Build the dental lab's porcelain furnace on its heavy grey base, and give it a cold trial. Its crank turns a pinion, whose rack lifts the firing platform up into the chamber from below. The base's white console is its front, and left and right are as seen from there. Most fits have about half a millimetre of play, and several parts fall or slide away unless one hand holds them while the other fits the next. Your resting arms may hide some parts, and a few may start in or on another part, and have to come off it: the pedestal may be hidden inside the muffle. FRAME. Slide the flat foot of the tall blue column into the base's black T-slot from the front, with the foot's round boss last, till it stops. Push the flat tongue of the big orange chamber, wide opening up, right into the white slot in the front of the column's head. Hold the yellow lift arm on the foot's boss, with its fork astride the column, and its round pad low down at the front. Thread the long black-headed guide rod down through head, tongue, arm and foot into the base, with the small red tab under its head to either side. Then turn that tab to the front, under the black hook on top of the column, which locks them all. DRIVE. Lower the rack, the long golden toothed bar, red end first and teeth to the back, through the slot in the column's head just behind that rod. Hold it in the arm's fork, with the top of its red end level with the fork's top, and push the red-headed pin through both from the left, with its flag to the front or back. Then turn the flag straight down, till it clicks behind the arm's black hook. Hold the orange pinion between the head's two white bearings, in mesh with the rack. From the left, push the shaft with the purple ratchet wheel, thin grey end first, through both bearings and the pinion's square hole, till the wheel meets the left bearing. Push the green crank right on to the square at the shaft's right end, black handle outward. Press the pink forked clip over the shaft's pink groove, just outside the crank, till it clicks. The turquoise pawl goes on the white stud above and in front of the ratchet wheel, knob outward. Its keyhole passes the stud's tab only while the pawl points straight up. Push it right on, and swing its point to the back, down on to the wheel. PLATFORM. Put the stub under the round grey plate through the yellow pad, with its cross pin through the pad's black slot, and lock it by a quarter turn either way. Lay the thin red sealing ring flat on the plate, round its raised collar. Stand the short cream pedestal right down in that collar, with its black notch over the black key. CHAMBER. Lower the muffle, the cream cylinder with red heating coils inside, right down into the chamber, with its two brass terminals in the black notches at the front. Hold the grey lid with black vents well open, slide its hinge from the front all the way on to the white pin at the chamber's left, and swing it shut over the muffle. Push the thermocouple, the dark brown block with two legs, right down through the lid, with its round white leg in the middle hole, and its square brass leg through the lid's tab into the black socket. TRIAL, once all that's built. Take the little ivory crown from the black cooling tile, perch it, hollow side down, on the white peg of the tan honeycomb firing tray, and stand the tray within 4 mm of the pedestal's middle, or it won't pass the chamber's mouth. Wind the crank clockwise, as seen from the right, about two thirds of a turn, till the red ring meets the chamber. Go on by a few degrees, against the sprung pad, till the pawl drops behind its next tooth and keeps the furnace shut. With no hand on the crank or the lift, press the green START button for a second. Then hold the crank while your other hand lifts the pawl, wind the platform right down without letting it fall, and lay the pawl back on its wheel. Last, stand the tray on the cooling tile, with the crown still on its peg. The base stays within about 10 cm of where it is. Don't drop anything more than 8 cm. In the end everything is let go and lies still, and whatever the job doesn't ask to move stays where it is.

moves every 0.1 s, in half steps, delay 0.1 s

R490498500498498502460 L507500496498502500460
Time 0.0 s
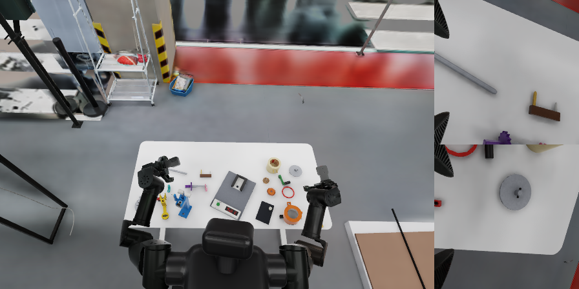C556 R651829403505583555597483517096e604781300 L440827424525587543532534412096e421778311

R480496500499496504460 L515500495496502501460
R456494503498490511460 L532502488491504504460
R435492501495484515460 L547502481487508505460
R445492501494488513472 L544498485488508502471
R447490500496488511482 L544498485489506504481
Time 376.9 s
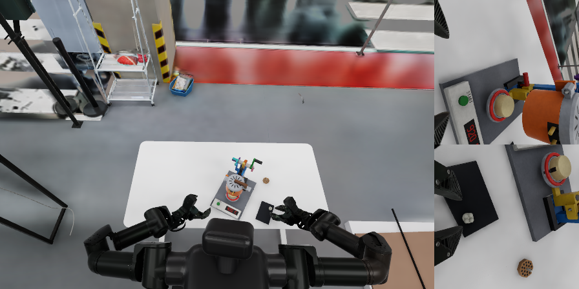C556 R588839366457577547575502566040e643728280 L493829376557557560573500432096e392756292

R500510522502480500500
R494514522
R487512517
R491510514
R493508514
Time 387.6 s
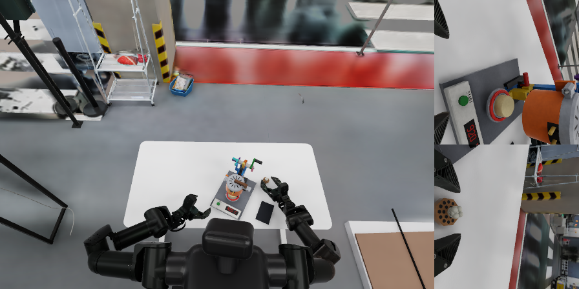C556 R585844420470535589595501532061e616776290 L493829376557557560573500432096e392756292

R502508500
R502506502
hold
hold
hold
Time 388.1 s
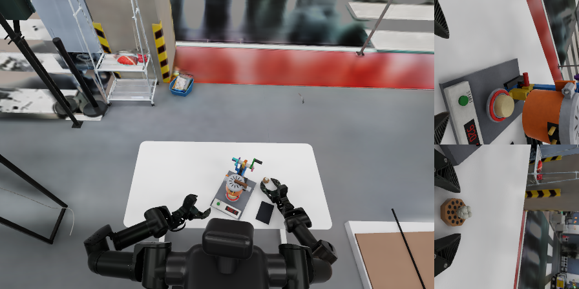C556 R585847420471534589595501531061e614778289 L493829376557557560573500432096e392756292

hold
R498498500500500500460
R498500500500500500460
R500500500500500500460
R500500500500500500462
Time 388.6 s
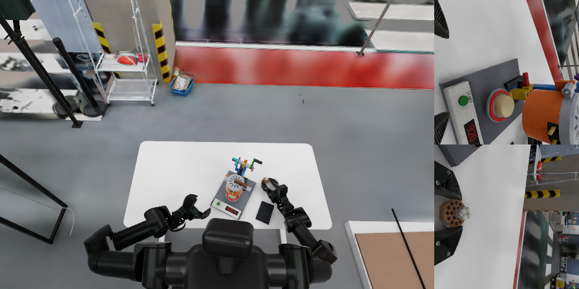C556 R585846420471534589595501531039e614778290 L493829376557557560573500432096e392756292

R500500500500500500462
R500500500500500500462
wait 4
R500490500
R500480500
R499450496502498498490
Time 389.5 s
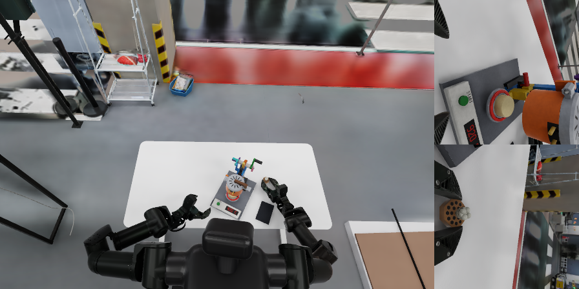C556 R584845420470534589595501531040e615777289 L493829376557557560573500432096e392756292

R498428492
R480424469506494489490
R462434444506488480490
R455468427501488485490
R464490430496492493490
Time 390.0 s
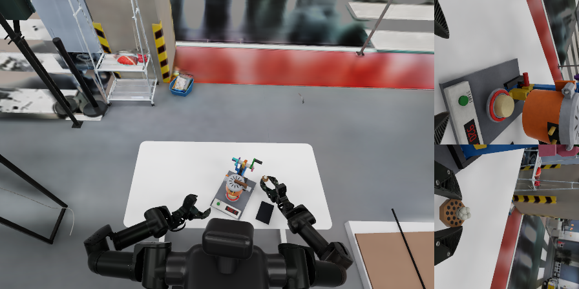C556 R579829413469534589593492536040e625769283 L493829376557557560573500432096e392756292

R468504433495494495490
R473510434493498504490e511488463
R476520431486502513490e506492460
R484522440486504513490
R467496468495492505490
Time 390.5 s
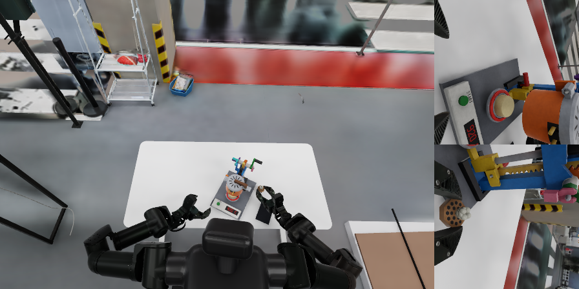C556 R571831396466539586592497538040e630764275 L493829376557557560573500432096e392756292

R447472490502482502490
R447466498504482501490
R443480499502482502490
R432490497502480502490
R429492500505480503490
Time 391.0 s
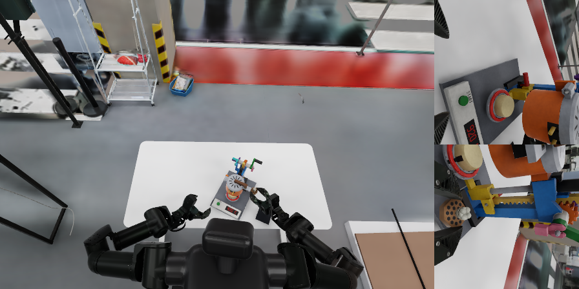C556 R558827393454538580586498551040e630763276 L493829376557557560573500432096e392756292

R428494498503482504490
R431498499502482502490
R433496499502482502490
R459498500502490502490e480522504
R467498500500492502490e482520502
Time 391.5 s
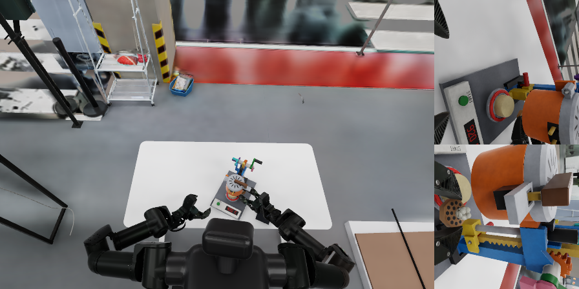C556 R541826392440535572577498564040e625769280 L493829376557557560573500432096e392756292

R467500500500492502490
R467498500502494502490
R473498499500494502490
R477500498500494502490
R484498501
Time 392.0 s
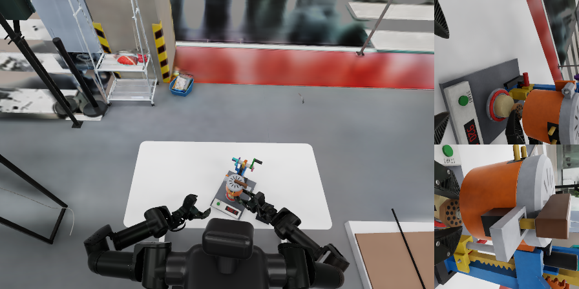C556 R534827392436534568573499569040e622772281 L493829376557557560573500432096e392756292

R484498499500496500490
R484498499
R484498499500496502490
R484498499500496502490
R492498502
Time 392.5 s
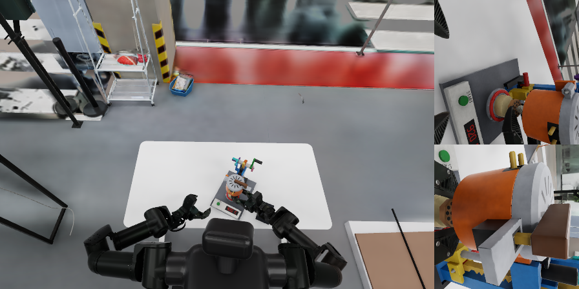C556 R530827391433534566570499571040e621774282 L493829376557557560573500432096e392756292

R498498500
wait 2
R499504496
R499508494
R499510494
R499510496
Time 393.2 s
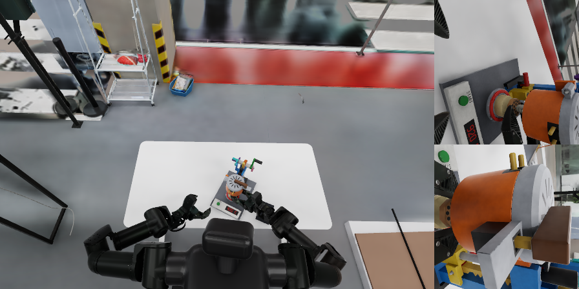C556 R529827391433534566570499571040e620774282 L493829376557557560573500432096e392756292

R500510498
R500510498
R498508498
R498506498
R500506498
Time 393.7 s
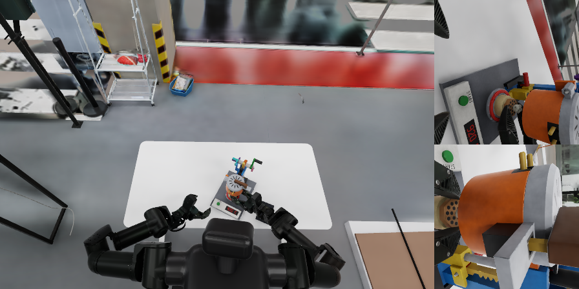C556 R529829391433534566570499571040e620775282 L493829376557557560573500432096e392756292

R500506498
R500504498
R500504498
R500504498
R500504498
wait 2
R500500498500500498514
R500498500500500500514
